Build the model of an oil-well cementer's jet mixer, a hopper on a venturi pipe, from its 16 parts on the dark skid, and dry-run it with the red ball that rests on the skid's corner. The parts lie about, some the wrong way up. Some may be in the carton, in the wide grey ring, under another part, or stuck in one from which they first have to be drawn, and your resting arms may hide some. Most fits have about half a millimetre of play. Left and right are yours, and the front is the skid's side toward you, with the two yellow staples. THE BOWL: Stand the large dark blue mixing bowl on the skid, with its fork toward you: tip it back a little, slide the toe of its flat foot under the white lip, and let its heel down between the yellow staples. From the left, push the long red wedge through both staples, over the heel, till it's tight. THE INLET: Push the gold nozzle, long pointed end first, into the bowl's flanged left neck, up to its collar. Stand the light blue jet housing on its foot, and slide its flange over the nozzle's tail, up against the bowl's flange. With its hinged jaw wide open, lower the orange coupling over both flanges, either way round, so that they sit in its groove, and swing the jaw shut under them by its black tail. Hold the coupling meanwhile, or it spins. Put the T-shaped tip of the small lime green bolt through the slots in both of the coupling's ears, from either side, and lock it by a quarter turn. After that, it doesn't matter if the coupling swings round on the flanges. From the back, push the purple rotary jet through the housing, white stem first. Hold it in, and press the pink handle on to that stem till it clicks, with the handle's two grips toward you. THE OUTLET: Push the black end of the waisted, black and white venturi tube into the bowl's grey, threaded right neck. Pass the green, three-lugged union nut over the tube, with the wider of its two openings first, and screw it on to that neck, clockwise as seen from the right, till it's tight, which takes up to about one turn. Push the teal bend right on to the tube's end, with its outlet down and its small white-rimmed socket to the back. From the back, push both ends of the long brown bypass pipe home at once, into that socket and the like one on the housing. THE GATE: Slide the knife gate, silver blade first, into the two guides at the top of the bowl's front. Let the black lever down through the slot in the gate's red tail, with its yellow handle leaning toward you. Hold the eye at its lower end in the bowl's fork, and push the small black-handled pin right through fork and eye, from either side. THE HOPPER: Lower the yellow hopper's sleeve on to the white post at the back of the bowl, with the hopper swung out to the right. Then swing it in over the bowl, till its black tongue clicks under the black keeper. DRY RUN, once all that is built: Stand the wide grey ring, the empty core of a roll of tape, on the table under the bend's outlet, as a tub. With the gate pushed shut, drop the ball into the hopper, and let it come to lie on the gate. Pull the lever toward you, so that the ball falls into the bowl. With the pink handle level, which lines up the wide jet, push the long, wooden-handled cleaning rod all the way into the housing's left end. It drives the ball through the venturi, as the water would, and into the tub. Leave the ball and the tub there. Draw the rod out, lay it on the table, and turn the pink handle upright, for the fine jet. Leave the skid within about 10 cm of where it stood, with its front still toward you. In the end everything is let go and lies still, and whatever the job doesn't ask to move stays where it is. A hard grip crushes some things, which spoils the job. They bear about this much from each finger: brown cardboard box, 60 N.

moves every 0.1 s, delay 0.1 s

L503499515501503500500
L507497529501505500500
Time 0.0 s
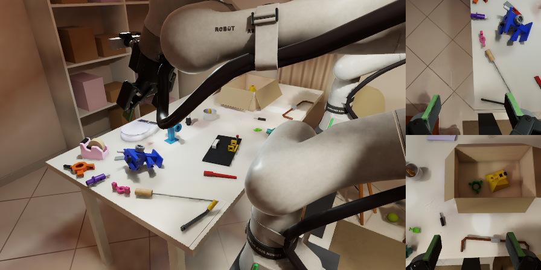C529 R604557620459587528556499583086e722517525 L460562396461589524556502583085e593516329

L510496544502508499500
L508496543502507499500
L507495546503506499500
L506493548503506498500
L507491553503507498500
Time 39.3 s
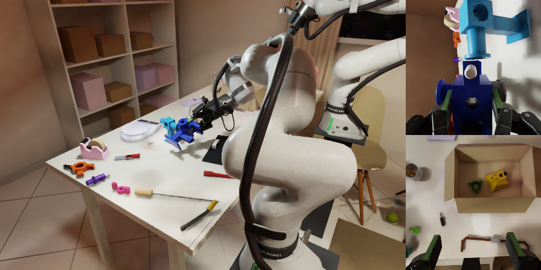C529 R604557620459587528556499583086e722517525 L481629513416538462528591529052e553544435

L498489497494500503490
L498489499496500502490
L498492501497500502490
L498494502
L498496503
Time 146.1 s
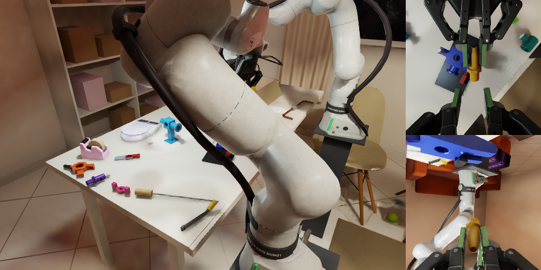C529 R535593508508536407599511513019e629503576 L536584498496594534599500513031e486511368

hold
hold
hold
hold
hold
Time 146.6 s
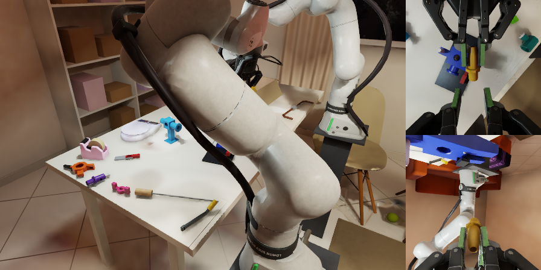C529 R534593509508535407599511513019e628503576 L536584498496594534599500513031e486511369

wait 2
L500511506500501499500
L500519510500501498500
L500521511
L500523513
L500521513
L501519513
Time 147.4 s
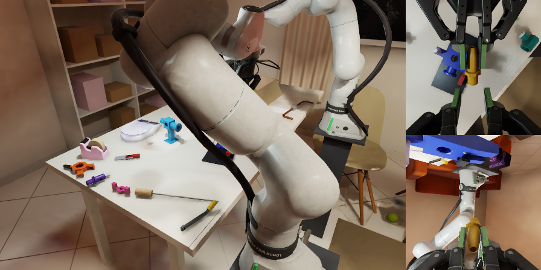C529 R534593508508535407599511513019e628503576 L535589499499594533599497512031e485512370

L500517513
L499513512
L499511512
L498510512
L498511512
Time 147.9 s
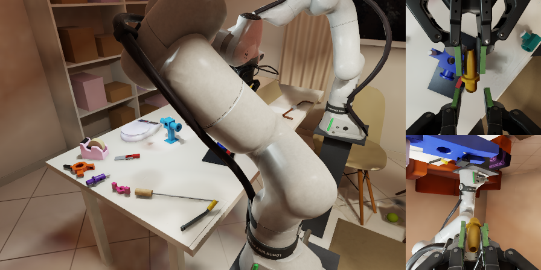C529 R534593508508535407599511513019e628503576 L536594500500594533599496511031e485513373

L498511512
L497509512
L497506511502498502500
L497503510502498502500
L497501510502498502500
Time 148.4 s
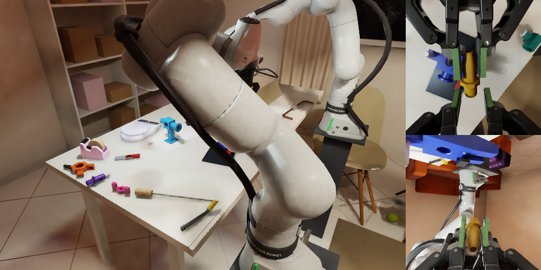C529 R534593509508535407599511513019e628503576 L536597501501594533599496510031e485513374

L497501509502498502500
L497501509502498502500
L498501508501498502500
L498501507
L499499505
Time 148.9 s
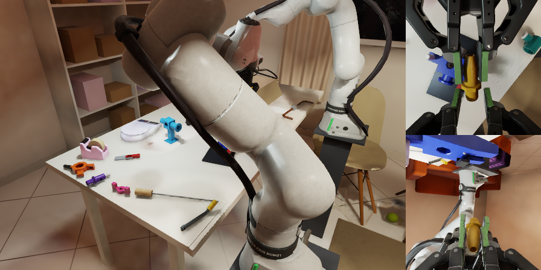C529 R534593509508536407599511513019e628503576 L536598502500594534599496510031e485513375

L499499503
hold
hold
hold
hold
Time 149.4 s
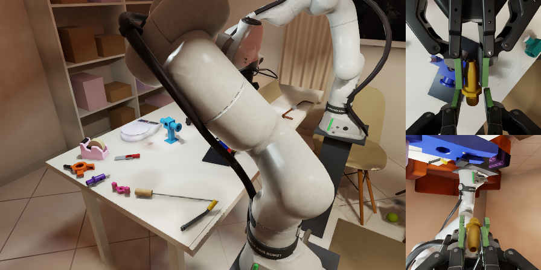C529 R534593508509535407599511513019e628503576 L535597504498594534599498512031e486512376

hold
L500500499500500499468
L500500499500500499468
L500500499500500499471
L500500499500500500481
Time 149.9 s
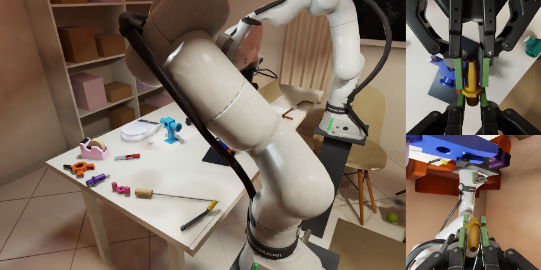C529 R534593508509535407599511513019e628503576 L535598504498594534599498512019e486512376

L500500499500500500481
L500500499500500500481
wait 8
R500500500500500500514
R500500500500500500513
R500500500500500500513
R500501500500500500507
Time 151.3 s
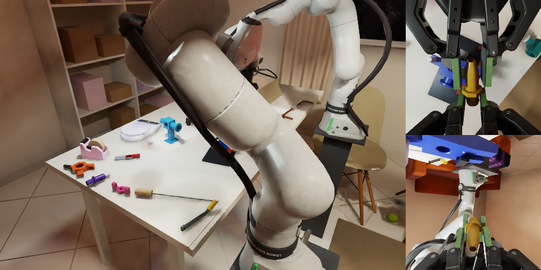C529 R534593508509535407599511513025e628503576 L535598504498594535599498512018e486512376

hold
L502500499
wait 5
R499498510
R498494519
R498493519
R497490522
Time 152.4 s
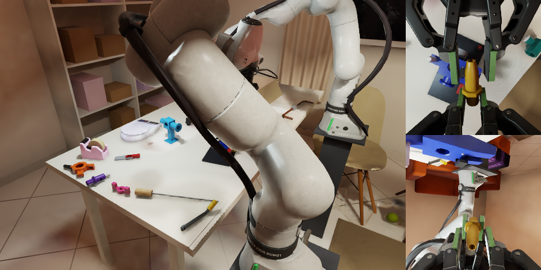C529 R535593511509536407599510513032e628503576 L536598504498594535599498512018e486512376

R497489520
R497488519
R497489517
R497489514
R498490512
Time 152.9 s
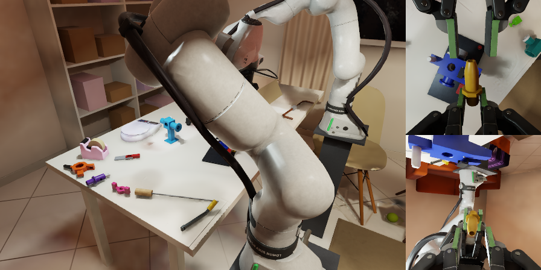C529 R534591518508535407599510513032e629503578 L536598504498594535599498512018e486512376

R498491511
R498492511
R498492511
R498492509
R498493506
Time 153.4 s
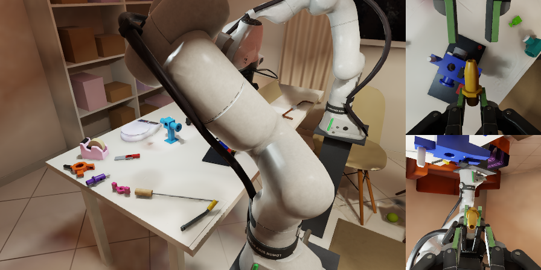C529 R534590521509535407599510513032e630503579 L536598504498594535599498512018e486512376

R498494504
R499495502
R499495502
R499496502
R499497501
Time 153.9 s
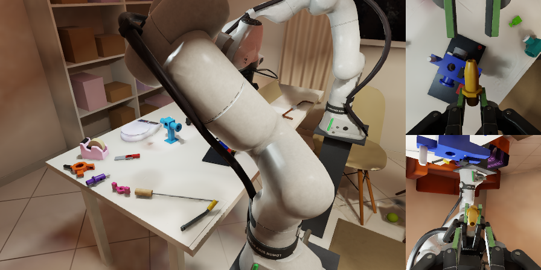C529 R533589522509535407599511513032e630503579 L536598504498594535599498512018e486512376

hold
hold
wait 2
R507500513 L488500489497503501490
R513499527 L477500479495506502490
R518498539 L469500471493510502490
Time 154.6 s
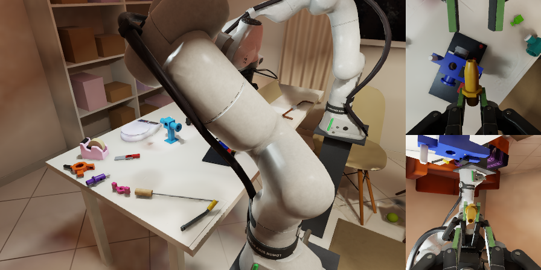C529 R534588524509535407599510514032e630503579 L534598502497594533599499512018e486513375

R515499532 L477500477495509500490
R518499532 L478501474494510499490
R520500531 L479503471492512499490
R524500535 L476504466490514499490
R519501526 L484503474492511498490
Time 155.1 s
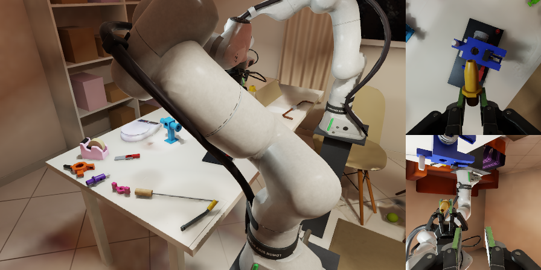C529 R539587538509535407599508513032e633502581 L522598493494596528600505503018e481515367

R519500528500500503500 L491515480492511498490e495505491
R520500530500500503500 L497529484492513498490e497504502
R523500535500500503500 L499541485490514498490
R518500527500500503500 L501534490492511498490
R518500528500500503500 L501536494492511498490
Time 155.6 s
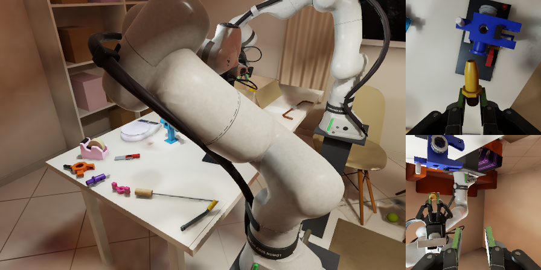C529 R545586551509536407599508513032e637500583 L515605486496598520599506491018e478518363

R519500530499500503500 L501538497492512498490
R522500535499499503500 L499545497492513499490
R516500526499500503500 L499535500494511499490
R516500528499500503500 L497535502494511499490
R516499530500499503500 L496537504495512499490
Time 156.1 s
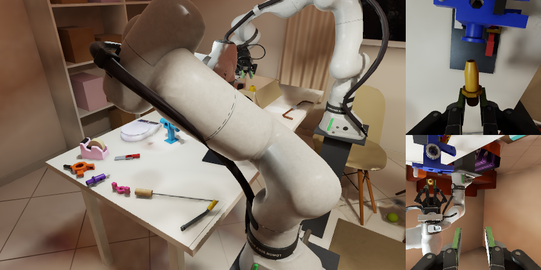C529 R552586563509535407599508512032e639500586 L515619481497600510598504480018e477521367

R517499533500499504500 L494540504494512499490
R513498528500499504500 L495534506495510499490
R510498525499499504500 L498523511497508499490
R509499521499499503500 L500513514499506499490
R507500519499499503500 L500508516500505499490
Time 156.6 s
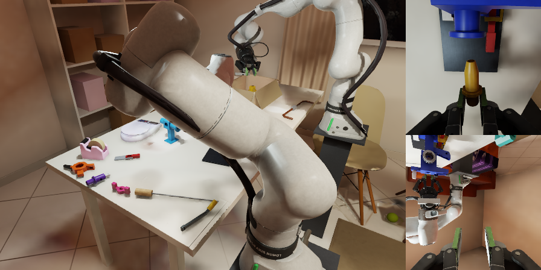C529 R558585574508536407599508512032e641500588 L513630480498600503596503471018e475524373

R505500517499499503500 L499506515500504499490
R504501514499499504500 L498506514500504499490
R502501512499498504500 L498506513500504499490
R502502510499498504500 L498506512500504499490
R501502510499498503500 L498505512500503499490
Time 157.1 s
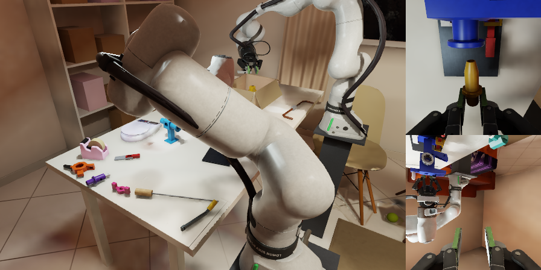C529 R561584580508536407599508512032e642500589 L514632482498600503595503469018e475525375

R501502510498499503500 L498505512500503499490
R500503510498499503500 L498505512499503499490
R499503508498499504500 L498505511499503499490
R497504505498499504500 L498504510500503499490
R496504503498498504500 L498503508500503499490
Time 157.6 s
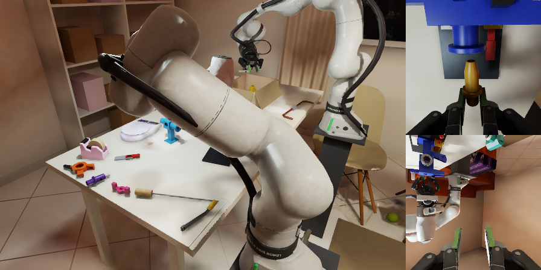C529 R563584583508537407599508512032e643500590 L514633483498600503595503469018e475526377

R496504501498498503500 L497503508500503499490
R496504501498498503500 L498503507
R496504501498498503500 L500502506
R496504501498499503500 L501501503
R497503501 L502499501
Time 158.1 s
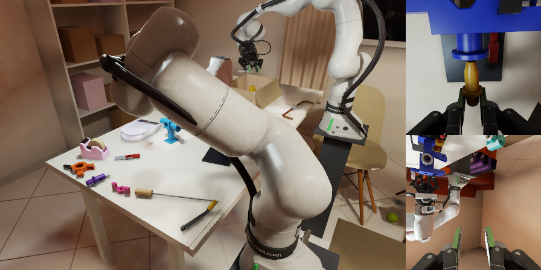C529 R563584583508536407599510512032e642500590 L513634485498600502594502467018e475526378

R497501500
R498499499
R499498499
R500498499 L500499498
L500499498
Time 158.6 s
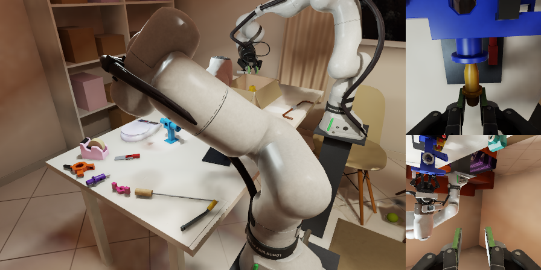C529 R562585584508535407598511513032e641502592 L514634486499600503594502466018e475526379

L500499498
L500499498
hold
hold
hold
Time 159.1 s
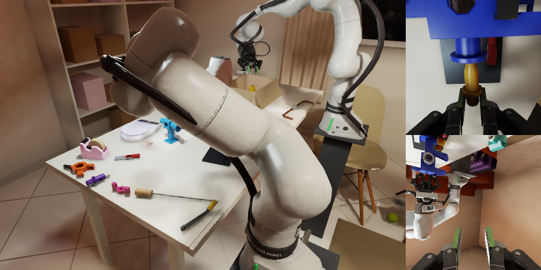C529 R562585584508535407598512513032e641502592 L514634485499600503594502466018e475526379

hold
R500499498
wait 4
L501499502499501501490
L501498505
L501498507
L502499509
L502499512
L503500513
L502500515
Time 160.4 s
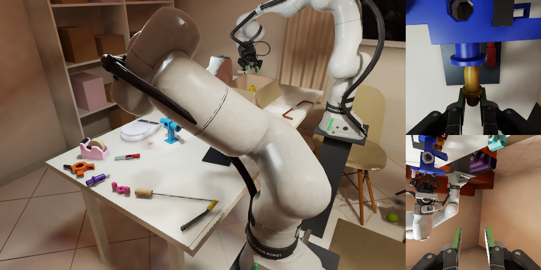C529 R562585583508535407598511513032e642501591 L515633487500600503594501466018e475526380

L502502516e499510516
L504502519e498513518
L505502523500500500490
L507502526
L508502529
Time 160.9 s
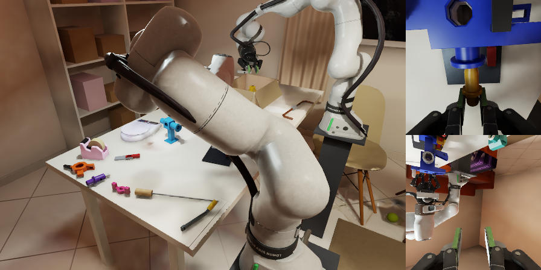C529 R562584583508535407599511513032e642501591 L515632487497600500594503465018e476526382

L510502533503500498490
L500500500500500500490
hold
hold
hold
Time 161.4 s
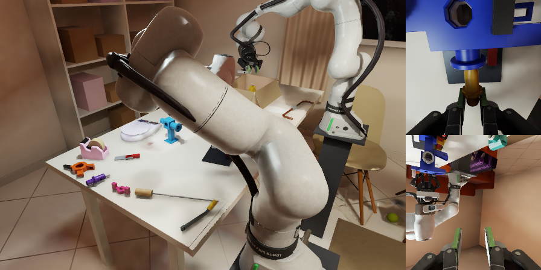C529 R562584583508535407599511513032e642501591 L514632487496600499593503465018e476526383

hold
L502502500e500500502
L501502500e500501502
L501502500
L500502501
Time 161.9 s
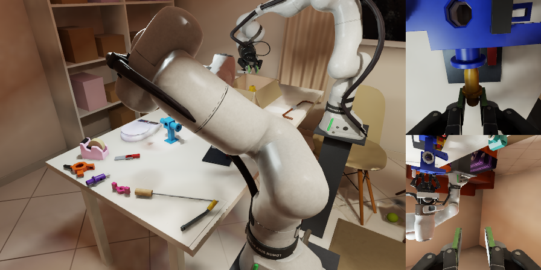C529 R562584583508535407599511513032e642501591 L514632487496600499593503464018e476526382

L500502501
L500502501
L498503497
L497504493501500499490
L496504490
L495504489502500499490
L495502492
L497500498
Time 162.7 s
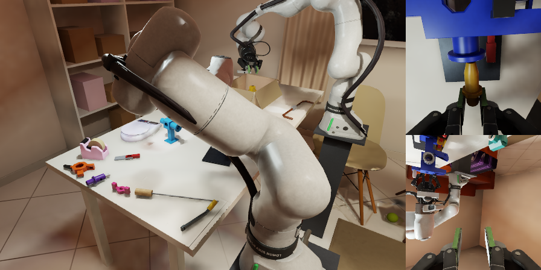C529 R562585583508535407599511513032e642501591 L514634484499600500594501465018e475526380

L499499504502500500490
L501498509
L501498508
L500499507
L500499506
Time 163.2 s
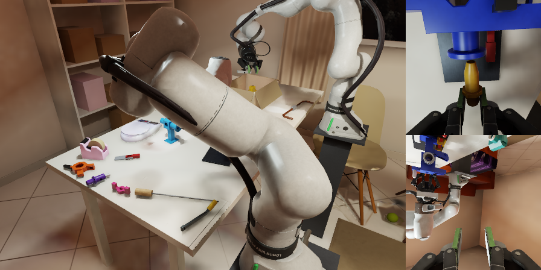C529 R562585584508535407599511513032e642501591 L514634484500600501594500466018e475526378

L499499506
L499499506
L499499506
L499499505
L499499505
L499499503
hold
